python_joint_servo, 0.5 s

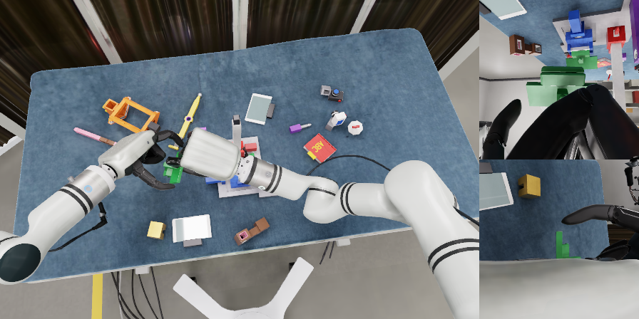R joints 62 -111 9 -52 -105 73 -3, 379 106 152, -7 73 -68, 22 68 70, 5, tips -14 100 100, -34 109 130, -30 86 77, -42 86 60, -61 81 54. L joints -45 -62 -13 -109 60 35 -10, 377 112 165, -26 -83 -49, 96 -29 -2, 84, tips 16 78 130, 33 148 143, 31 83 84, 45 84 67, 61 81 58. Camera 147 10 760, 35 -5 -93, -14 -99 0
right.servo_j([1.073, -1.938, 0.157, -0.909, -1.828, 1.273, -0.059])
right.gripper.move(0.005)
right.move_thumb(-0.014, 0.100, 0.100)
right.move_index(-0.034, 0.109, 0.130)
right.move_middle(-0.030, 0.086, 0.077)
right.move_ring(-0.042, 0.086, 0.060)
right.move_little(-0.061, 0.081, 0.054)
left.servo_j([-0.788, -1.080, -0.233, -1.908, 1.052, 0.616, -0.176])
left.gripper.move(0.084)
left.move_thumb(0.016, 0.078, 0.130)
left.move_index(0.033, 0.148, 0.143)
left.move_middle(0.031, 0.083, 0.084)
left.move_ring(0.045, 0.084, 0.067)
left.move_little(0.061, 0.081, 0.058)

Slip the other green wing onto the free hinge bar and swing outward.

right.gripper.move(0.000)
left.servo_j([-0.716, -0.983, -0.298, -1.852, 1.290, 0.524, -0.413])
left.gripper.move(0.091)
